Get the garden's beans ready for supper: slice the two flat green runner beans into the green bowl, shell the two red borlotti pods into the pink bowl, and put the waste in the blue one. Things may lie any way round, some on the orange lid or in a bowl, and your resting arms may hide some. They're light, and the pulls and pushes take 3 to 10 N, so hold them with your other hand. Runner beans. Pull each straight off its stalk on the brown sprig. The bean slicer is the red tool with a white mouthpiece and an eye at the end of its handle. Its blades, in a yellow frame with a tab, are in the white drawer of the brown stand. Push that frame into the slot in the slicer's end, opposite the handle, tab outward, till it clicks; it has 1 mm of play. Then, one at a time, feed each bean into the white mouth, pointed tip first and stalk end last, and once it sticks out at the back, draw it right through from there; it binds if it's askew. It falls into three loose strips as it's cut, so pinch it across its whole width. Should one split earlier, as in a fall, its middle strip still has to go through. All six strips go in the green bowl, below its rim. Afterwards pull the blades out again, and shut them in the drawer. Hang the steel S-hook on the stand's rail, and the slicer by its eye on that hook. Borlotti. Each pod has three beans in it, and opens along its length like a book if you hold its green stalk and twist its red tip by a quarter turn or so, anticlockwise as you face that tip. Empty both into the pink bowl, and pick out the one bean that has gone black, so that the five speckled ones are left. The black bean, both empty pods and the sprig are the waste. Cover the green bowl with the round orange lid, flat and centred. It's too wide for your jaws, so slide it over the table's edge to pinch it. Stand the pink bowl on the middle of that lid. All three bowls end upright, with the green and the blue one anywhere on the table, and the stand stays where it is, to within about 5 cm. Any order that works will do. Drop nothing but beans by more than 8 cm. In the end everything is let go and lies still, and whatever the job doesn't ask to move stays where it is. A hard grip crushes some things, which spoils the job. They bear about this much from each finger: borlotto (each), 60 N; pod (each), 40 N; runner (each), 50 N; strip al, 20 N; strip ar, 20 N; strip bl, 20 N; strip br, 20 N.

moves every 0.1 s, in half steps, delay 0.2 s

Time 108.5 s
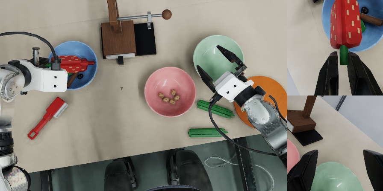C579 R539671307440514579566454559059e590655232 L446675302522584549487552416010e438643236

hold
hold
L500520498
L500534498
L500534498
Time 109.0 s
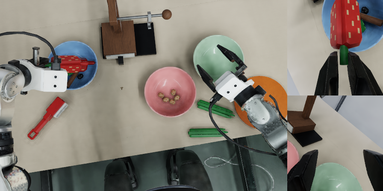C579 R539670307440513579566454559059e590655232 L446676302522584549487552416010e438643236

L500528498
L502526498
L502526498
L500522500
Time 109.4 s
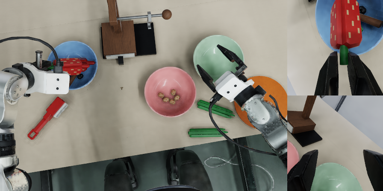C579 R539670307440513579566454559059e590655232 L446681302522584549487552416010e438645235

L500520500
L498520498
L498520498
L498518498
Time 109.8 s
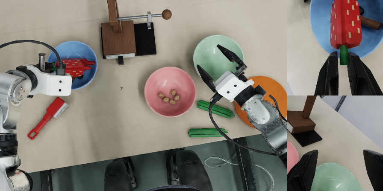C579 R539670307440513579566454559059e590655232 L446685302522584549487552416010e438646235

L498516496498498500515
L497514494498498500515
L499512494498500500512
L498504498
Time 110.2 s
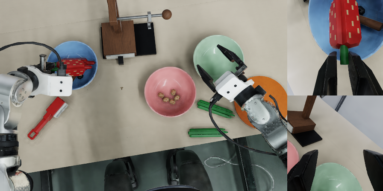C579 R539670307440513579566454559059e590655232 L447686302522584549487553416023e438647235

hold
L498502498
hold
hold
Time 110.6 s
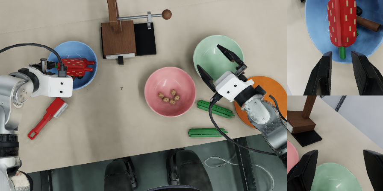C579 R539670307440513579566454559059e590655232 L447687301523584549487553416024e438647234

hold
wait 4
L498468496502498500500
L497438490502496498500
L529436487509486475500
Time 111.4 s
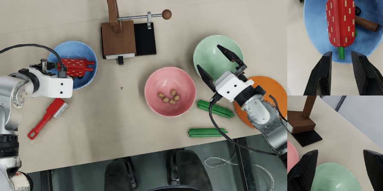C579 R539670307440513579566454559059e590655232 L446686301522584550487553416024e437646233

L569452489517476449500
L598478490523468432500
L609486495525464426500
L609492499525460426505
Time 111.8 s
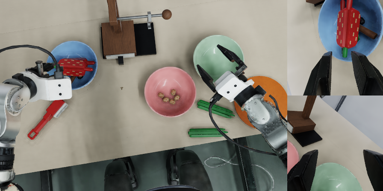C579 R539670307440513579566454559059e590655232 L453679298531575559510559420024e435646227

L602494502523458426505
L592504505521454430500
L582512508517450431500e530600499
L565524514510446437500e548614507
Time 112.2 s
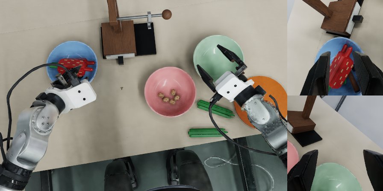C579 R539670307440513579566454559059e590655232 L472680299541549577554555437029e436654222

L552534519506442438500
L538546526501440446500
L536556526495438445500
L533566527491438447500
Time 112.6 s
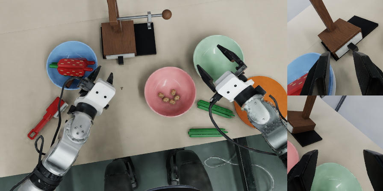C579 R539670307440513579566454559059e590655232 L483684303526530592589529466029e446672223

L534570525491440447500
L524546516495462467500
L514520505499484488500
L508500499
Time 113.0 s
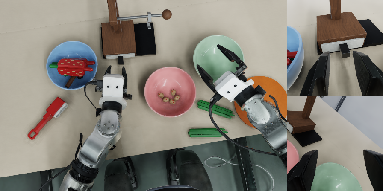C579 R539670307440513579566454559059e590655232 L488694309501531595600498500029e461683225

L518494498
L520496496502506498500
L520496496502506498500
L518496498
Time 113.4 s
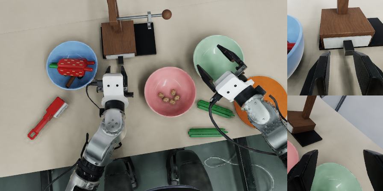C579 R539670307440513579566454559059e590655232 L486695309498532595600499503029e464684225

L512496499
L506498499
hold
hold
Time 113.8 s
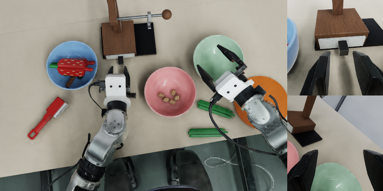C579 R539670307440513579566454559059e590655232 L488694309500531595600498501029e464684225

hold
hold
L501510512
L501516526502502500500
L498522536
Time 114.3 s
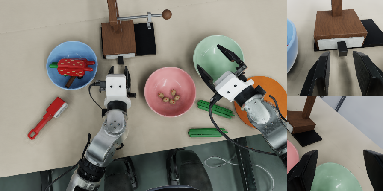C579 R539670307440513579566454559059e590655232 L489695309500531595600498500029e464684225

L498520538
L497516528
L498512520
L497506510
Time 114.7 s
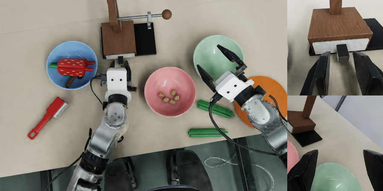C579 R539670307440513579566454559059e590655232 L489698315501530595600498499029e466684228

L497500506
L500496504502500500471
L500496504502500500471
L500496504502500500485
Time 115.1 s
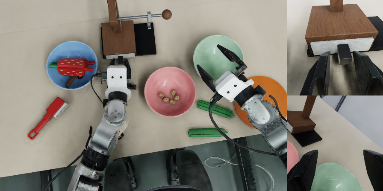C579 R539670307440513579566454559059e590655232 L489699316501530595600498500016e466684229

L500496504502500500485
L500496502502500500485
L502496480
L504496458
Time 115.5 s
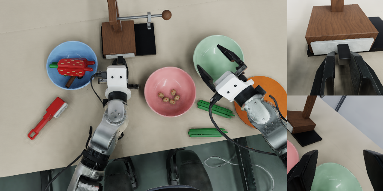C579 R539670307440513579566454559059e590655232 L488699316501530595600499500016e466684228

L508496442
L508496439
L508496461
L508496465
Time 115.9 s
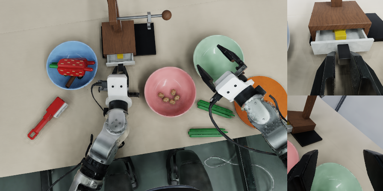C579 R539670307440513579566454559059e590655232 L489699308500530596600498500015e465685223

L508496465
L508496461
L507496475
L506496479
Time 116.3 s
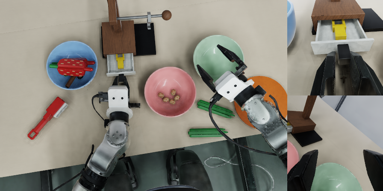C579 R539670307440513579566454559059e590655232 L489699302500530595600499501015e464686218

L506496479
L506496479
L506496480
L508496481
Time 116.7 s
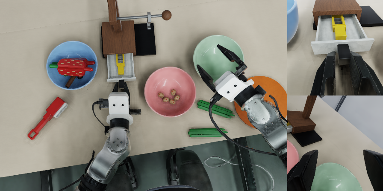C579 R539670307440513579566454559059e590655232 L490699298500530595600499501015e463686214

L508496479
L508496481
L505496488500502500514
L505496494500502500514
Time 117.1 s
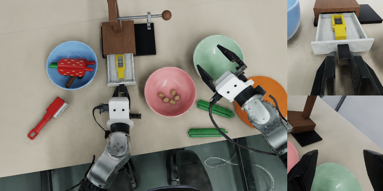C579 R539670307440513579566454559059e590655232 L490699295499530595600499501015e463686212

L504498496500502500511
L499506494
L499506494
L499506494
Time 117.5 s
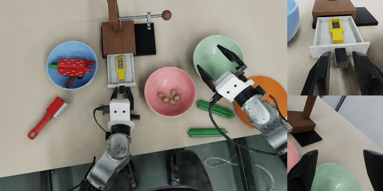C579 R539670307440513579566454559059e590655232 L491698295501528596600498500028e463686212

L500504496
hold
hold
hold
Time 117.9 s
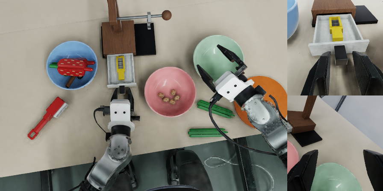C579 R539670307440513579566454559059e590655232 L491698295501529596600499499028e462686212

hold
L496474498498502500500
L494448497496502500500
L448450479478522502505
L404468458459542506505
L369484445447552509507
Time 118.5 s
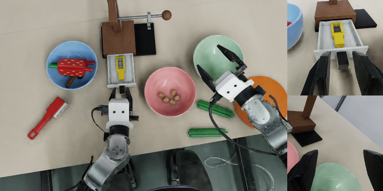C579 R539670307440513579566454559059e590655232 L488693294504533594600501496030e456681211

L373482443445554505500
L364484448449548507500
L356482454455544510500
L353480459462542514500
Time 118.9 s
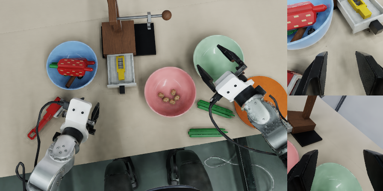C579 R539670307440513579566454559059e590655232 L465694281528565570592502461036e438663209

L345480464466542521500
L394484479481526514500
L441492490491508507500
L482494498
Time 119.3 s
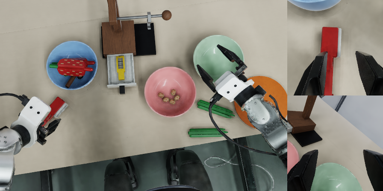C579 R539670307440513579566454559059e590655232 L443692273536581545580498440036e433646209

L487488507
L487486509
L487486509
L489486509
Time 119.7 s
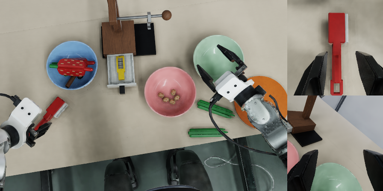C579 R539670307440513579566454559059e590655232 L442693272537582543579496439036e432645210

L495488508
L498494504
hold
hold
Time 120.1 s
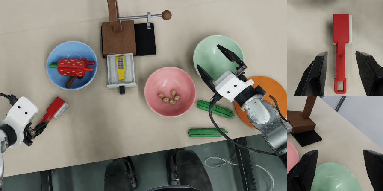C579 R539670307440513579566454559059e590655232 L441692273536582545580498440036e432645210

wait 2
L502514502
L504528504500502500500
L505540507
L504548502
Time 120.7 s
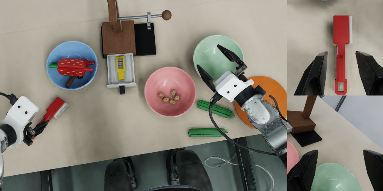C579 R539670307440513579566454559059e590655232 L441692274537581546579498439036e433646211

L504548502
L504548500496502502500
L504536500
L504528498
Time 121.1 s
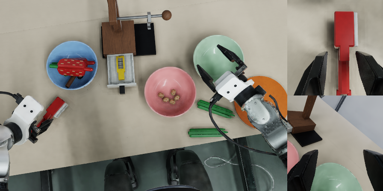C579 R539670307440513579566454559059e590655232 L442699275537581545579498439036e433650212

L502518498
L504510498
L502506498500502500464
L504504498500502500464
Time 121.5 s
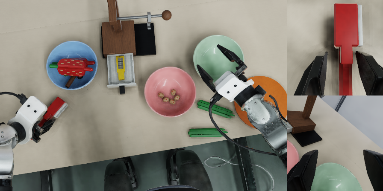C579 R539670307440513579566454559059e590655232 L441702275536582544579498439036e433652213

L504504498500502500478
L504506498498500500486
L504506498498500498486
L502506498498500498486
